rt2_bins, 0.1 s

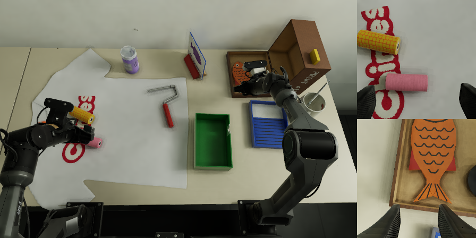R 470 -312 87, 46 6 -89, 13 -99 0, 41. L 263 296 188, 46 -10 -88, -22 -97 0, 88. Camera 2 -1 874, 39 -3 -92, -2 -100 3

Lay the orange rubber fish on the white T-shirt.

0 129 126 127 128 127 128 148 128 128 128 128 128 128 30
